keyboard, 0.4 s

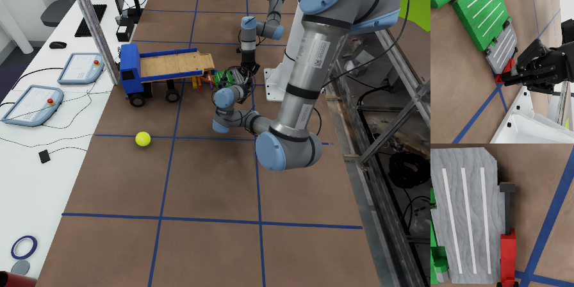R 187 965 1116, 8 94 -33, 98 -1 22, 13. L 172 881 959, 46 50 73, 26 -87 42, 27. Camera 998, 0 82 57, 100 0 0

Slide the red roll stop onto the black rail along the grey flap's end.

R> a3 w14 x13
